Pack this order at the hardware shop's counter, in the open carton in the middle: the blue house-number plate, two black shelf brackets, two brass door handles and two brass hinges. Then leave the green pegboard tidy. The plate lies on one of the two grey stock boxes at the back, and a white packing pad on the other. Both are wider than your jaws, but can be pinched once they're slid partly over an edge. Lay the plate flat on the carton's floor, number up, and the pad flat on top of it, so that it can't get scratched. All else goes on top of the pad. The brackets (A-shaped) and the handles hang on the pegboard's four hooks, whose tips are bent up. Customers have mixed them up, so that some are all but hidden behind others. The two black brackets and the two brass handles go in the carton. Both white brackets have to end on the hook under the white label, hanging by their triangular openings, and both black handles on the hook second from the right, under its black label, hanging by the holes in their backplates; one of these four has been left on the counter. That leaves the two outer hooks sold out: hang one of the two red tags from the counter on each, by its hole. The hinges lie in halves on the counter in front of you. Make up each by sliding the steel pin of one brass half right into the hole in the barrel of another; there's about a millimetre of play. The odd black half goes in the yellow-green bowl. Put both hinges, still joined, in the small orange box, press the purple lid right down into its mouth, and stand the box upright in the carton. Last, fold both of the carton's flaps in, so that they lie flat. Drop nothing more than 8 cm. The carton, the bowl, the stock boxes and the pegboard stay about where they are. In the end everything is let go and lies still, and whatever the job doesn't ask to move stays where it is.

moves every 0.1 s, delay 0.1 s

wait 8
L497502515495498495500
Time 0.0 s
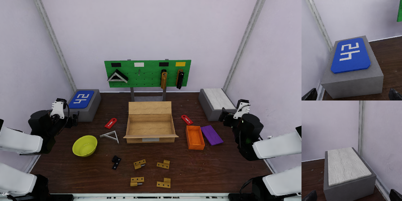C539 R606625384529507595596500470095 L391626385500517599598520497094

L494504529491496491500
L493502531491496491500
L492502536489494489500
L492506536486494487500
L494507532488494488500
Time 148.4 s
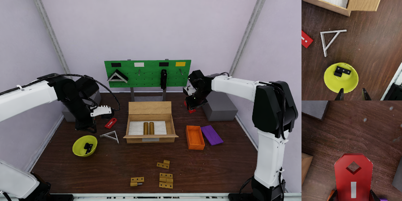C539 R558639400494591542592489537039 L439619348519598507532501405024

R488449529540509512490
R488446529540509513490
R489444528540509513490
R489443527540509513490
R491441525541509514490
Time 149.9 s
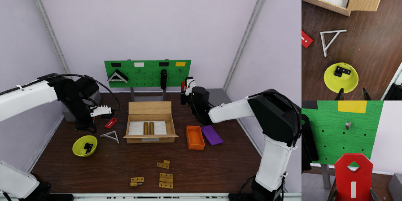C539 R548616418495506600599492506039 L439619348519598507532501405024

R498457510526505510490
R497456510521503509490
R498456508518503509490
R498463507514502508490
R499472506511502506490
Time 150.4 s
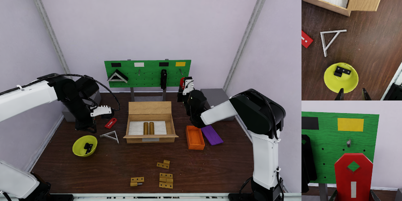C539 R546612422498488599600496501039 L439619348519598507532501405024

R498477507509501505490
R497479508508501505490
R498478507508501505490
R498477504507500505490
R500477502507501505490
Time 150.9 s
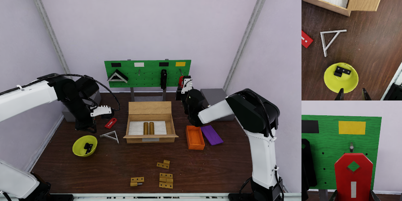C539 R545611425499486599600497501039 L439619348519598507532501405024

R500478500507500504490
R500478500507500504490
R500478500507500504490
R500479500507500504490
R500483500505500504490
R500490499503500502490
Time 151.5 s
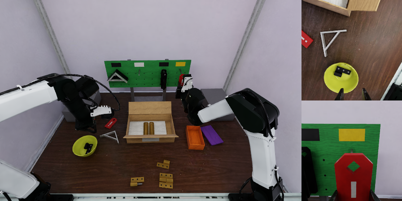C539 R544607426499481598600499501039 L439619348519598507532501405024

R500496499
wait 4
R500502501
R499504503
R499504503
R499504503
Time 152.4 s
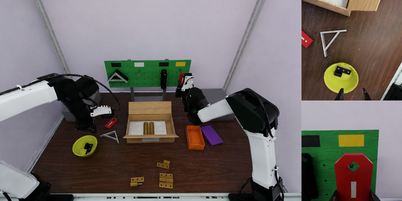C539 R544605426500479598600500501039 L439619348519598507532501405024

R499505502
R499506502
R499506502
R499506502
R498507504
R498507505
R498505507
R499503508500501500490
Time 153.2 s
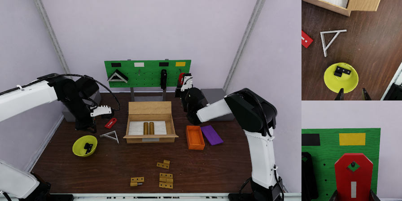C539 R544607427500480598600500501039 L439619348519598507532501405024

R500501506
R501502504
R503503502
R503503502
R503503502
R502503502
R502503501
R502502501
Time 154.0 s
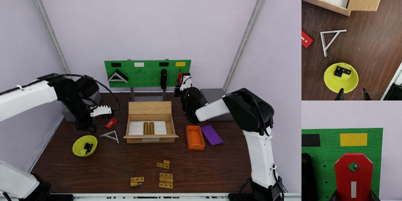C539 R543606428500479598600501500039 L439619348519598507532501405024

R502502501
R501502501
hold
hold
hold
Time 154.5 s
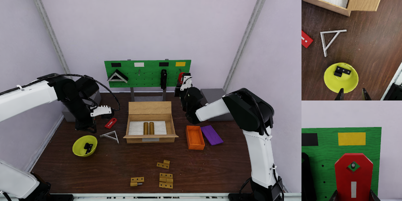C539 R544607428501479598600501500039 L439619348519598507532501405024

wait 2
R499504506501500499490
R499507513502501499490
R499507521
R500506525
R499501516
R499501509
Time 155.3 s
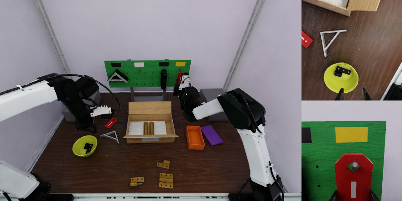C539 R544609435503477597600501497039 L439619348519598507532501405024

R499502502499499498519
R499502501499499498519
R499502501499499499518
hold
hold
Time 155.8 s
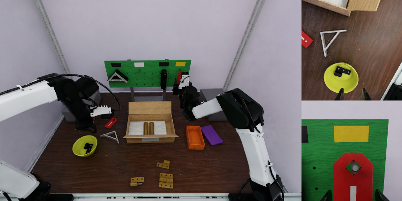C539 R544609436503478597600500497056 L439619348519598507532501405024

hold
hold
R499494493
R499489486
R500492472
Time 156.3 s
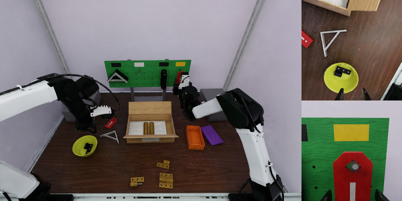C539 R544609436502478598600500497056 L439619348519598507532501405024

R500496458500499500500
R500493452
R495486447501496500500
R494483447499493498500
R497484450498492497500
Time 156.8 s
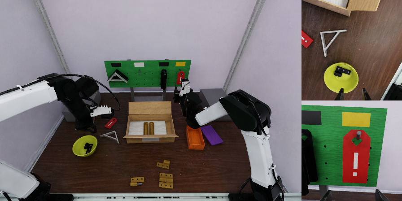C539 R543615424498485599600495501056 L439619348519598507532501405024

R495485451496490496500
R490495451493488494500
R488504456491488492500
R487507454489487491500
R487509453488486490500
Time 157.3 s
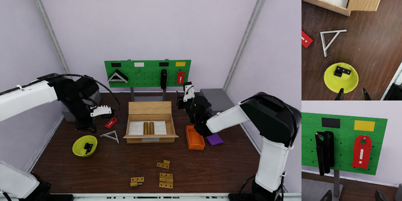C539 R541612408486492599599490513056 L439619348519598507532501405024

R490511456489488491500
R489512454489487490495
R489515452487487489495
R491518455487488489500
R491517453487487489500
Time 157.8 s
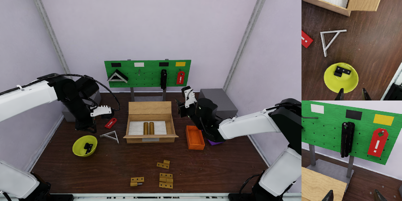C539 R537614393471507595594482530052 L439619348519598507532501405024

R492519452487487489500
R494523455487488489500
R493524452486488488500
R494524451486487488500
R495524454487489488500
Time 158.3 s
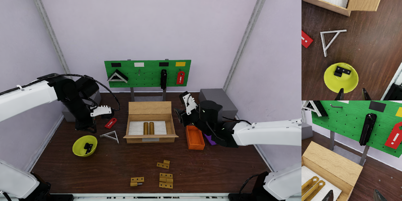C539 R533615378458522588586478546052 L439619348519598507532501405024

R496525452486488488495
R496526451485488487495
R497525456486489488500
R496522455486488489500
R495520454486488489500
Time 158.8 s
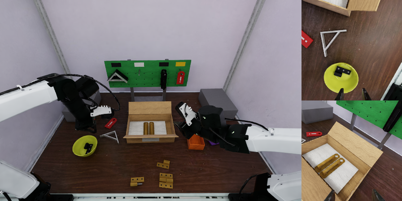C539 R530621361449540576574475563048 L439619348519598507532501405024

R495513462488490492500
R493511461488489492495
R493512460487488492495
R494509468489491494500
R493513467488489493500
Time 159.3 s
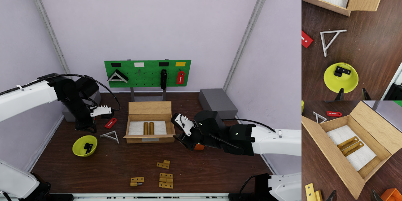C539 R527628347446558561560476577044 L439619348519598507532501405024

R493517469487488492500
R490526470484485490494
R488534472483483488494
R488541480483482487492
R489540486484482488500
